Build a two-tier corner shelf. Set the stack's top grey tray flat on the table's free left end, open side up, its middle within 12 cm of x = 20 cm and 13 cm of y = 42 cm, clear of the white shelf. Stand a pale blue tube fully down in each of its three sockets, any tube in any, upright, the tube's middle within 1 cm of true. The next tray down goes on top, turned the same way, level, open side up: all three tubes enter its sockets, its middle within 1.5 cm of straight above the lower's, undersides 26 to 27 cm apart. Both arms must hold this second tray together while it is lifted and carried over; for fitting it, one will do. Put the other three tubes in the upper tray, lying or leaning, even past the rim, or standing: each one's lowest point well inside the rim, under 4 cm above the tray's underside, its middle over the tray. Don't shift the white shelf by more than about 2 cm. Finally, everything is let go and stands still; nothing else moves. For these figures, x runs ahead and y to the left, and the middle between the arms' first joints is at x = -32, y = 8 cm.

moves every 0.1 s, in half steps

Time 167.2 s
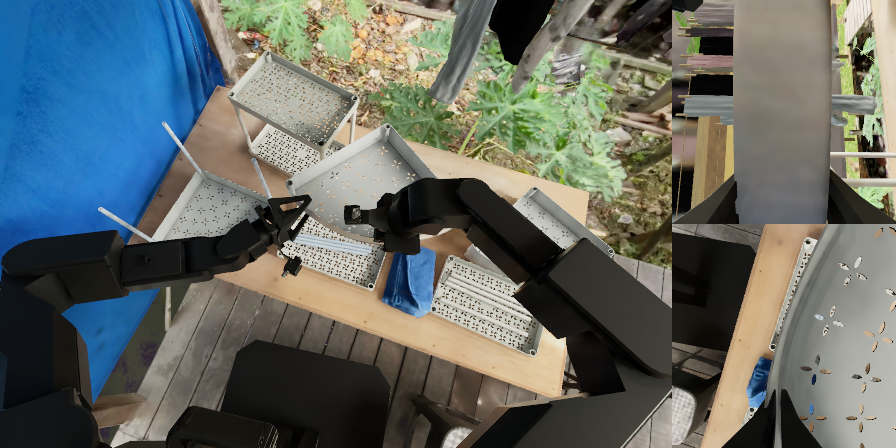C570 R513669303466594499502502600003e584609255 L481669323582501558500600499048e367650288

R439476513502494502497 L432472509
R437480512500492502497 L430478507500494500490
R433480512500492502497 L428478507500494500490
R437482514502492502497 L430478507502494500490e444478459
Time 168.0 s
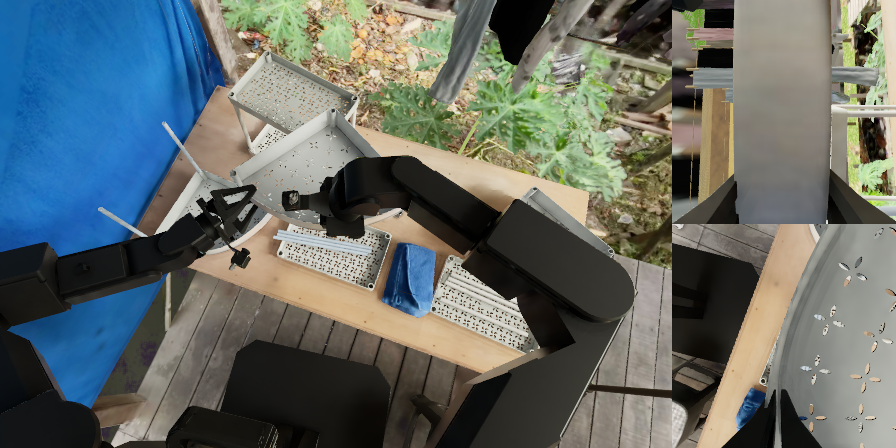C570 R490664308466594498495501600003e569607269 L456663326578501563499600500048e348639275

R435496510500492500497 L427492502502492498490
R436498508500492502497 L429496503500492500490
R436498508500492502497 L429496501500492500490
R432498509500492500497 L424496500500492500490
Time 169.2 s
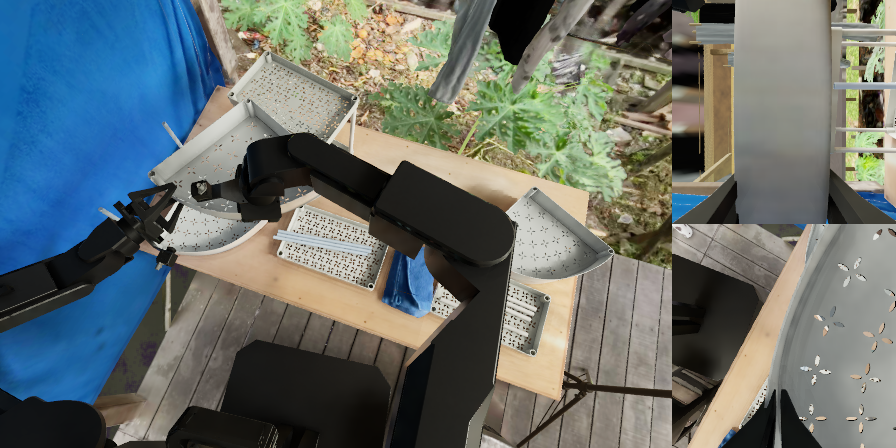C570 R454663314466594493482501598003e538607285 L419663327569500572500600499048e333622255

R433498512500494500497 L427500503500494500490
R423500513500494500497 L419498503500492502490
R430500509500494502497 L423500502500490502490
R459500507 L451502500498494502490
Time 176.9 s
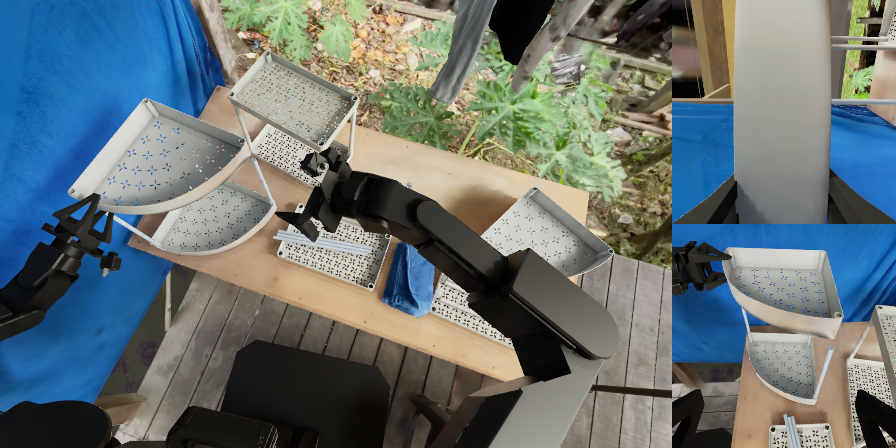C570 R475645318416541535538500592099e580630258 L381668324543501590501600499048e329612247

R502498498
hold
hold
hold
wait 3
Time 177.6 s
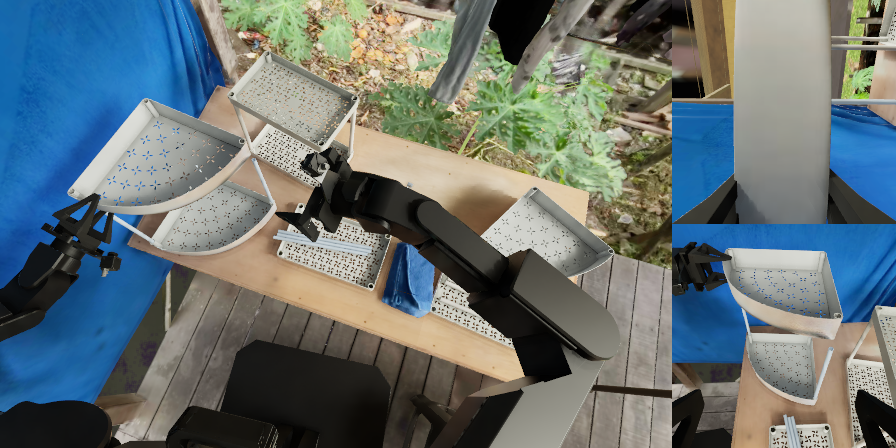C570 R476644318416541535538500592099e580630258 L381668324543501590501600499048e329612247

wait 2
L504508499502500500490
L508516498504498499490
L510526500
L518528500
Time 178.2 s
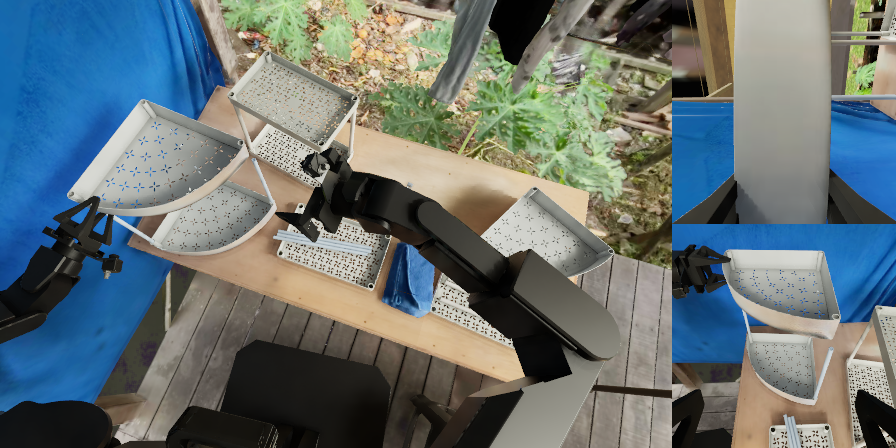C570 R476644318416541535538500592099e580630258 L380670324542499591499600501048e330613248

L518522500501500496490
L515518501
L516522501
L518522500501500496490
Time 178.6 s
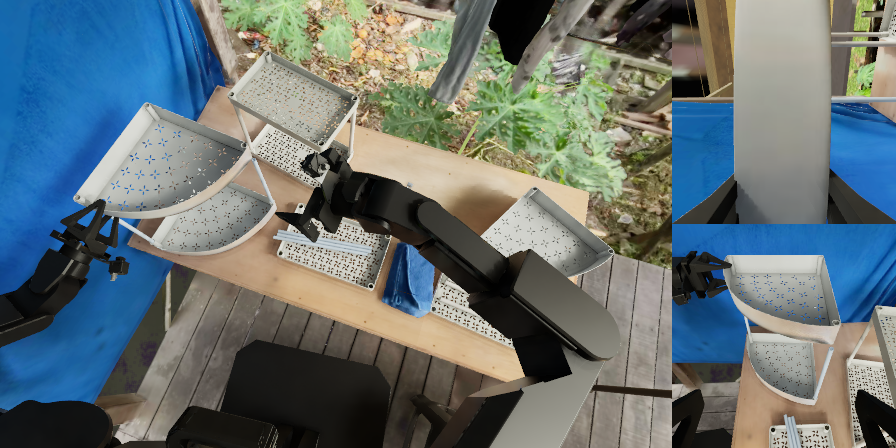C570 R476644318416541535538500592099e580630258 L381672323541498591500600503048e330616249

L516518501
L513514501
L509506502
L509504502
L509504502
L509504502
L509504502
L509504502
L509504502
L509504502
L509504502
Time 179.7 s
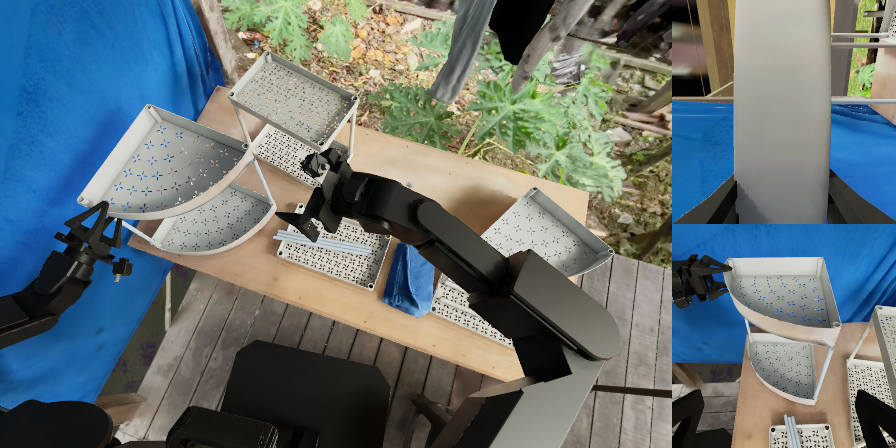C570 R476644318416541535538500592099e580630258 L382674323541497591500600503048e330618250

L509504502
L507504503
hold
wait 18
L500514502495500503490
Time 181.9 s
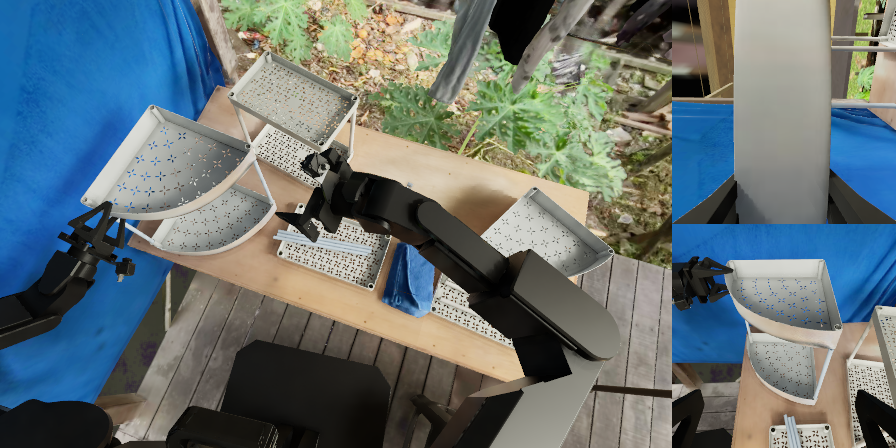C570 R476644318416541535538500592099e580630258 L383675323542497591501600503048e331619250

L500526502489500506490
L500516500495500503490
hold
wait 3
L500506500
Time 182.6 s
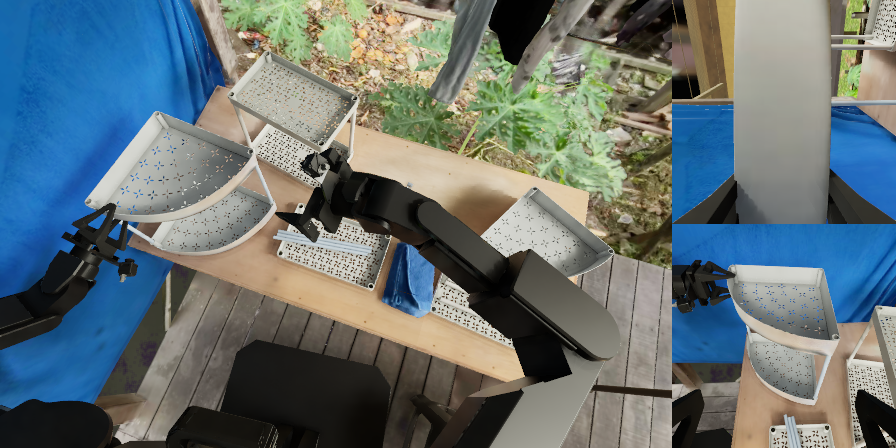C570 R476644318416541535538500592099e580630258 L383678323541502591499600498048e331619251

L500512500
L502512500
L502512500502500500490
L500514500
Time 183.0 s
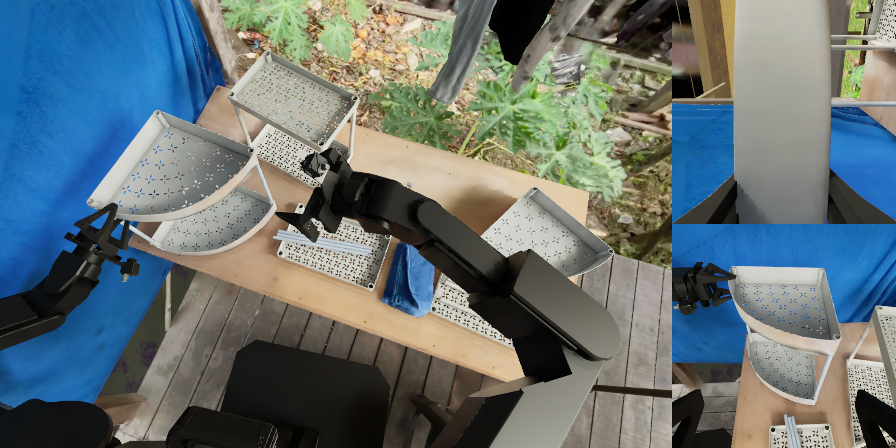C570 R476644318416541535538500592099e580630258 L383679324541500591500600500048e331621252

L500516498500502498490
L499510496
L496506499
L498504498
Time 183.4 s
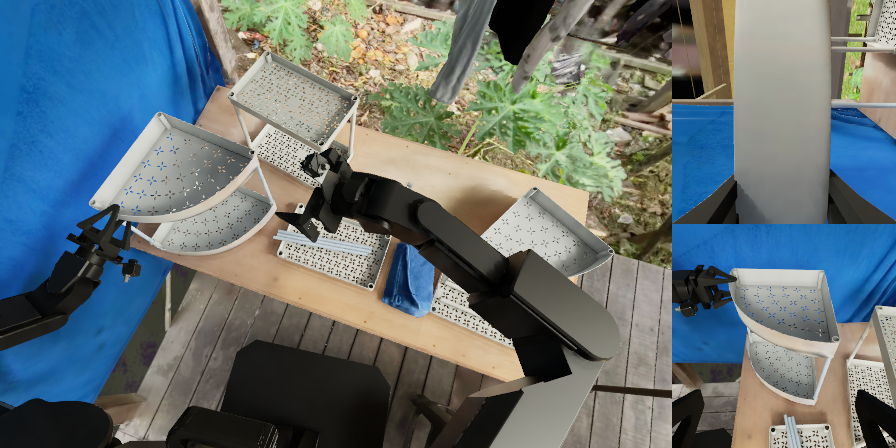C570 R476644318416541535538500592099e580630258 L383681324542499591500600501048e332623252

L498504498
hold
hold
hold
L500504498
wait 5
L500504498498500500523
L500506498498500500523
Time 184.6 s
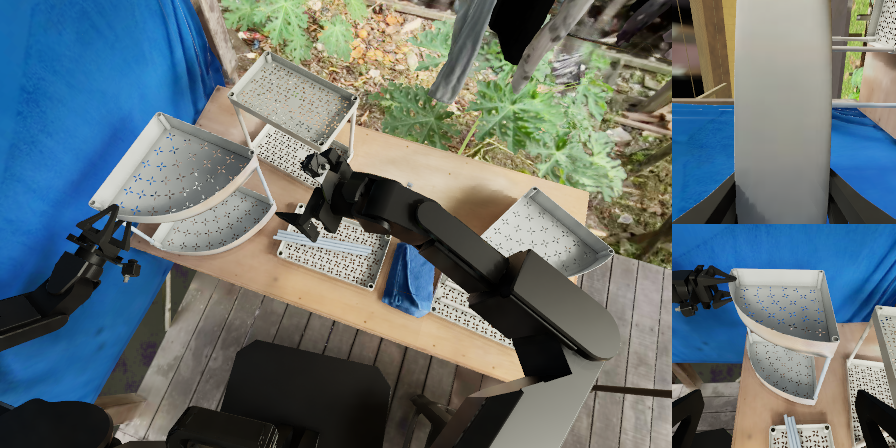C570 R476644318416541535538500592099e580630258 L383681324542499591501600500058e332623252

L500508500500500500540
L500510500500500500529
L497508495498500502516
L494504489
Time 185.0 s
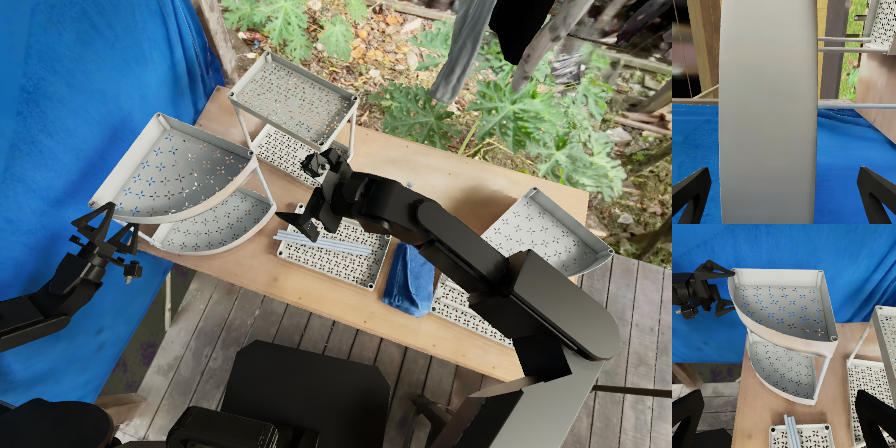C570 R476644318416541535538500592099e581630257 L384683323542500591501600499094e332624253

R528504488500502500500 L488500480
R556508476500504500500 L486498472
R572510472500506500500 L479498470
R565508472 L474494463
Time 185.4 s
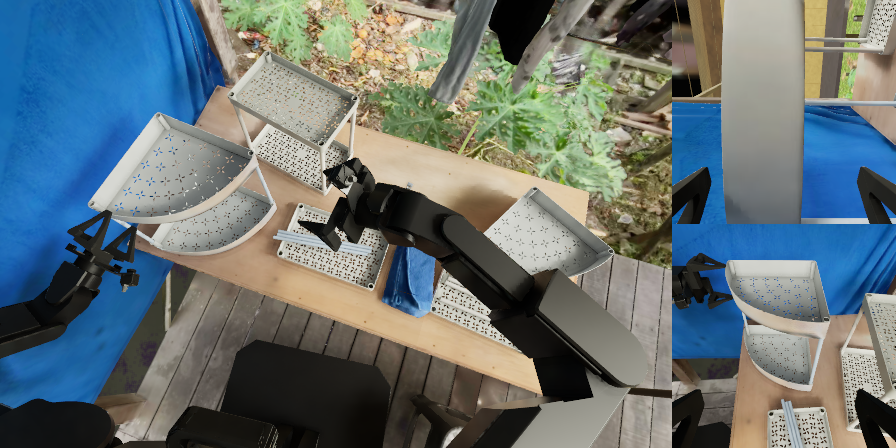C570 R487646314417541537540499591099e588630249 L381684319542500591501600500094e331623252

R559506469500502500500 L476494454
R559506471500506500500 L477496452
R563508470e533506436 L500500461491498504500
R563508468498502500500e531506436 L521502467485496507500
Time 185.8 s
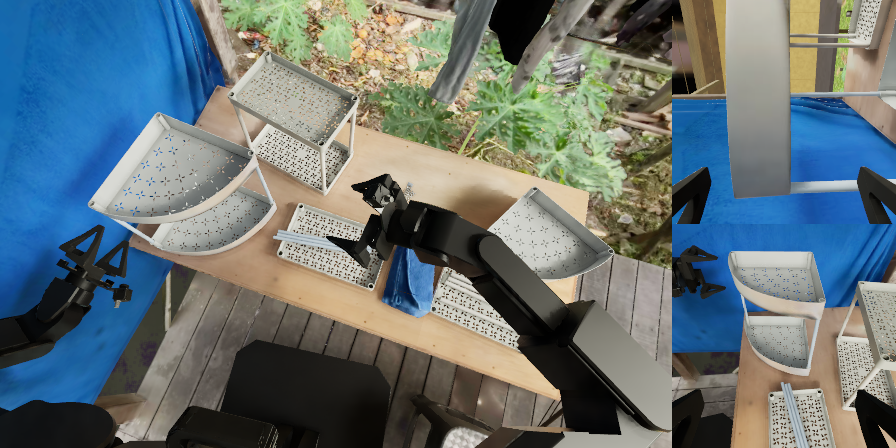C570 R499647308417540539542499591099e595629237 L380685311540505592498600496094e331621250

R562508474498506500500 L536494468488500503500
R564506476 L548498475484500503500
R563506470500504500500 L555502482479498509500
R564510474500506500500 L565488486484498503500
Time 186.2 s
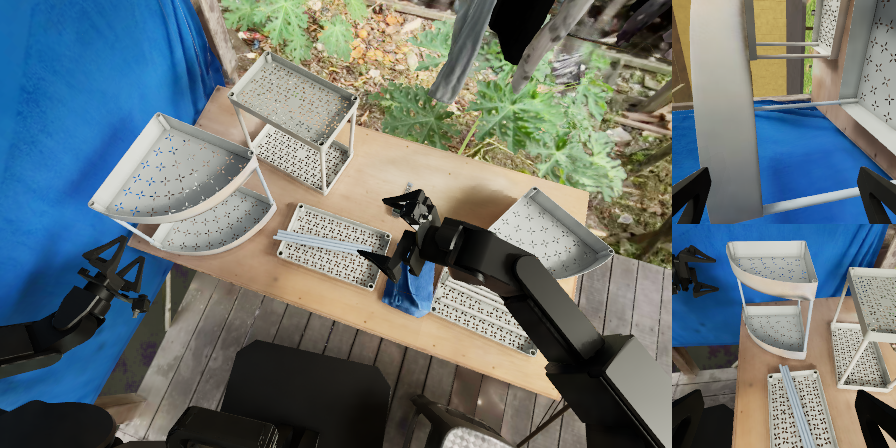C570 R512649302418541541545500589099e600627224 L389690306537522590492598480094e330620250

R564510472500506500500 L570480491486498501500
R566508473 L576484494484498501500
R566508475500504500500 L583484494485498499500
R572510482498508500500 L591486495484500499500
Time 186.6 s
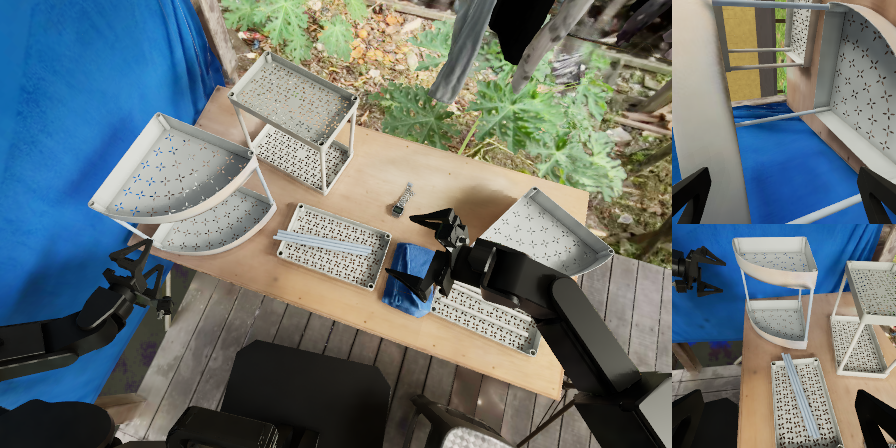C570 R523650295418539541545500589099e603624211 L400693303531538587487592464094e331622252

R576514484498510498500 L587492497482500500500
R576514484500510498500 L584484500485500499500
R576514484500510498500e505490448 L583490505484500501500
R578514483498510498500e502490453 L584494510484500501500
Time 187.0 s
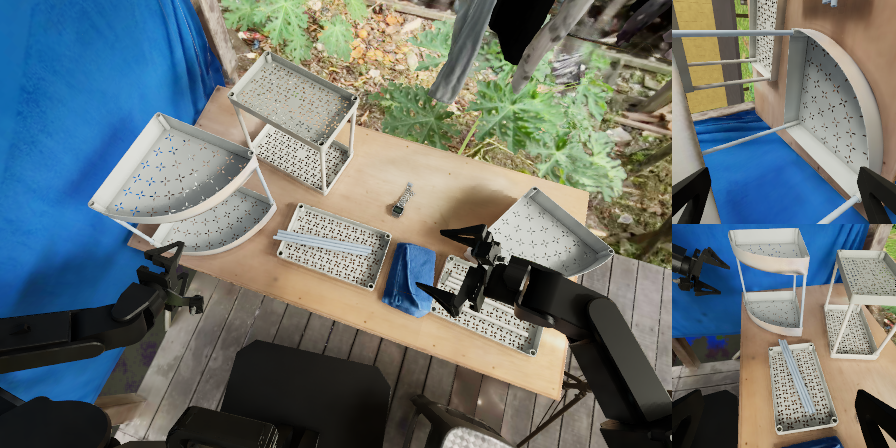C570 R536652289419540544548500588099e605620201 L414697302525555580483583447094e335631258

R576512484500508498500 L581492515485500499500e530560536
R581510485500510498500 L578498518484500501491e538560541
R581510485500510500500 L572504521484496503491
R578514481498510498500 L571508524484498503495
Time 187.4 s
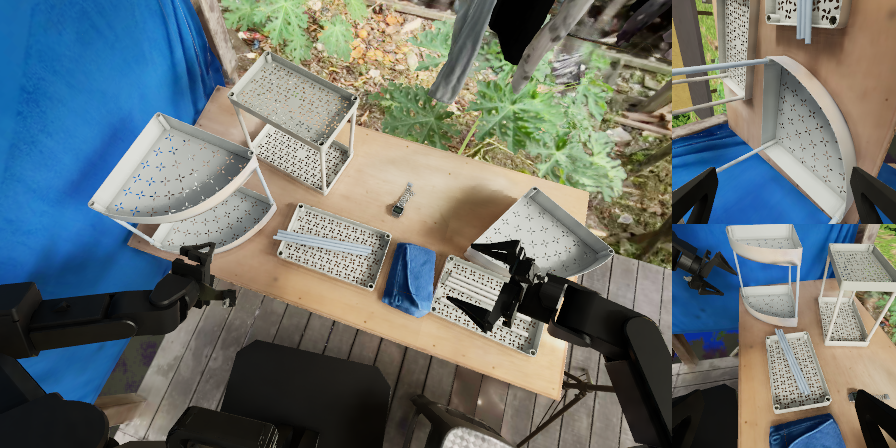C570 R549654284420539546550500587099e605616193 L429701302522569569481572433085e343642267

R552510495498508498500 L567508537484496503494
R526506505500506498500 L557516545483494508494
R508502507 L555514545485496507500
R503504503 L555514545485494507494
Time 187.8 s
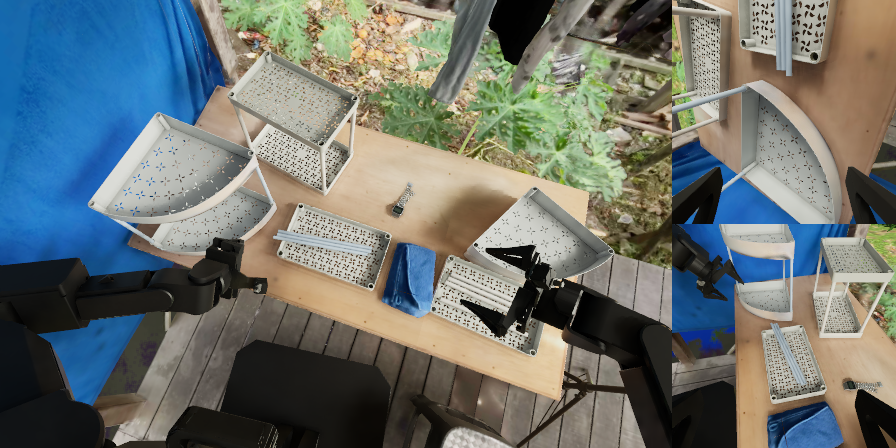C570 R553654283422540548552501585099e605615191 L440706305517580558479560423079e354650277

R503502505 L553518546483492508494
R503502505 L552514544485494507500
R503502505 L551516544485494507495
R503502505 L551520546481492508495
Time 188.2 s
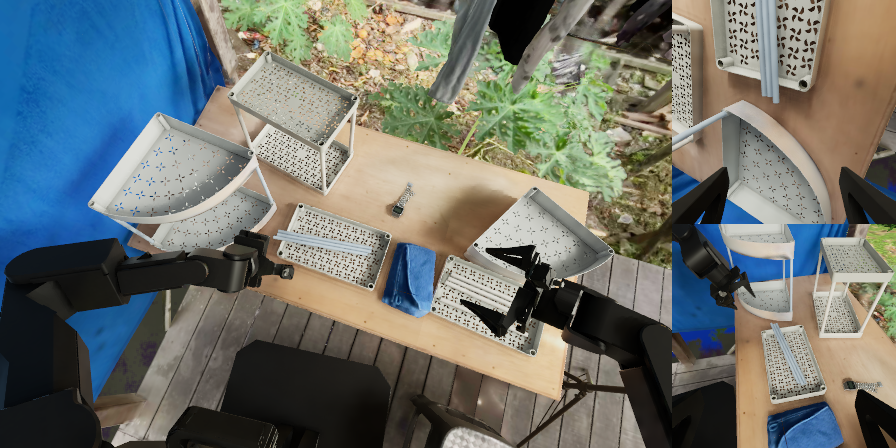C570 R553654283422540548552501585099e605615191 L450712309510589544478545414071e368654286

R503502505 L538512541489494506500
R503502503 L539510541489494506495
R503502505 L541520536482492510495
R503502503 L555522547484492510494e584482547
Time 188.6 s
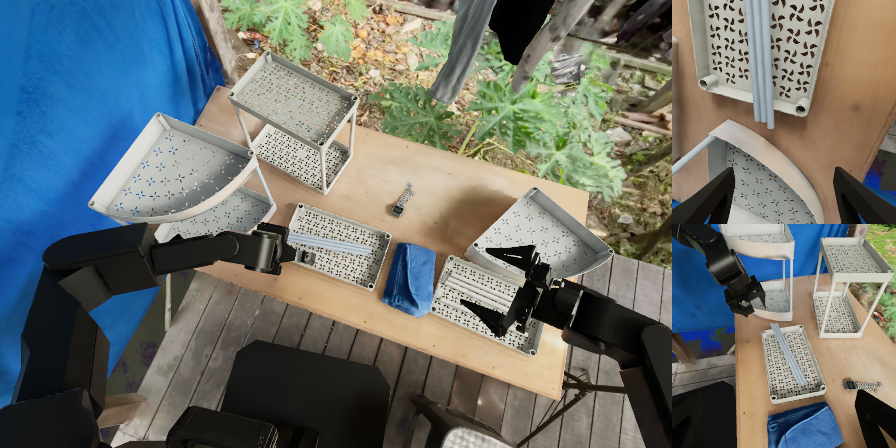C570 R553654283422540548552501585099e605615191 L461718313503596528479528406062e382656293

R503502503 L558522541481494508500e586476547
R503502505 L540526544486494511495
R503502505 L536532541488492511500
R503502503 L536538535488494509500
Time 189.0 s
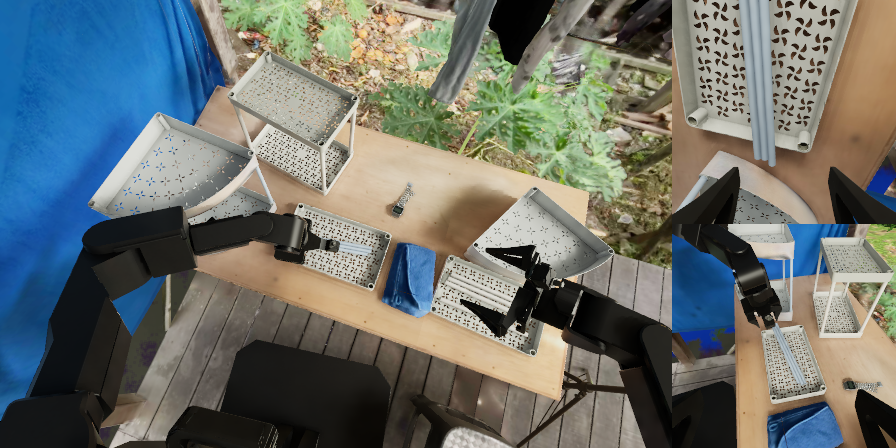C570 R553654283422540548552501585099e605615191 L470723317498599517481516403057e396655299

R503502503 L539536537489496506500e576480522
R503502503 L533536538491494508500e576478520
R503502503 L523532542496496509500
R503502503 L514522528497496505500
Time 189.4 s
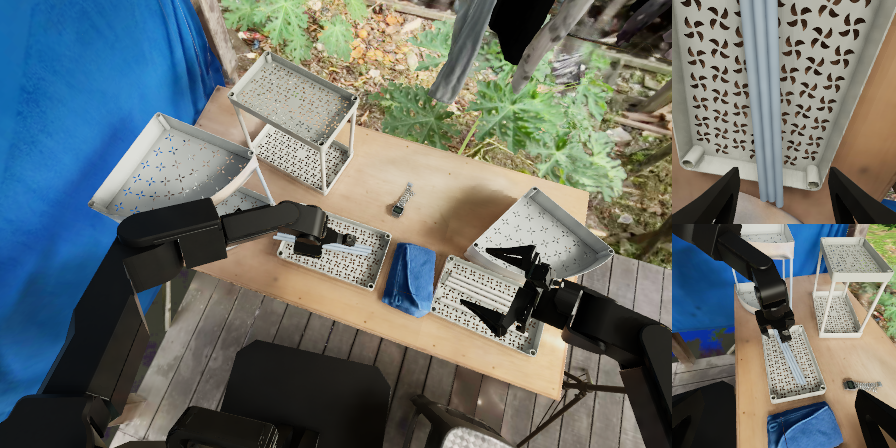C570 R553654283422540548552501585099e605615191 L480732321495600508481507402057e412654302

R503502503 L507518525497496505500
R503502503 L509518523497496505500
R503502503 L513518524499496504500
R503502503 L514510515
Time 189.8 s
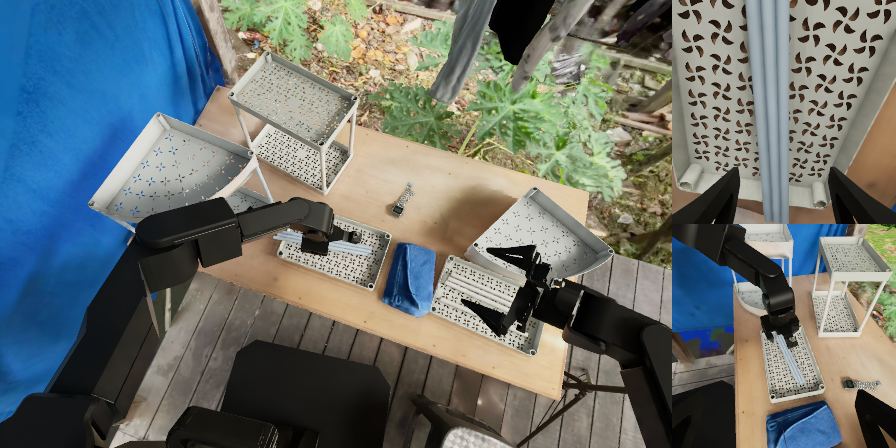C570 R554655283422540548553500585099e605615191 L483736323493600504482503402057e419654301

L504508518498498502500
L502506518e524488505
L504506518
L506500519503498503500
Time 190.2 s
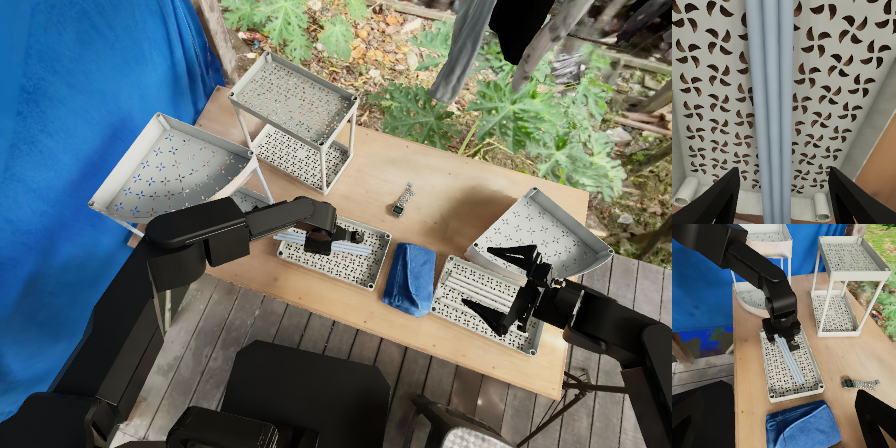C570 R554655283422540548553500585099e605615191 L484739324492600502483501401057e423654301

L508500519501498504500
L508502519
L506498517
L498494517
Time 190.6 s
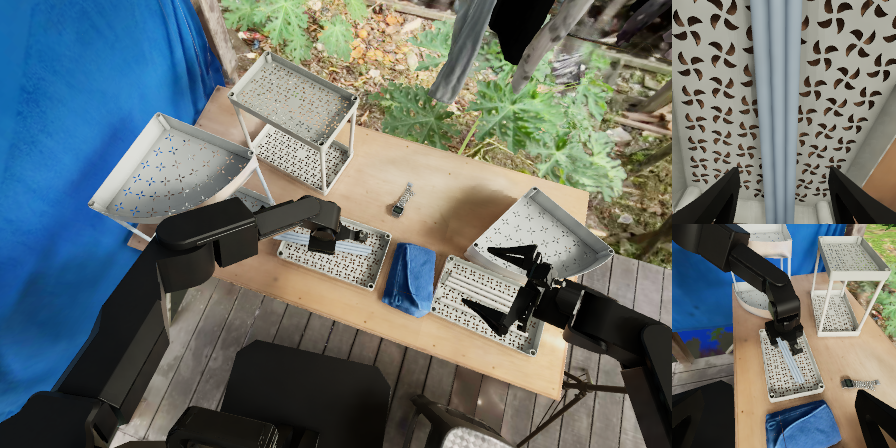C570 R554655283422540548553500585099e605615191 L486741324491600501484500401057e427654301

L495492515
L497490513
L497490513
L496492511
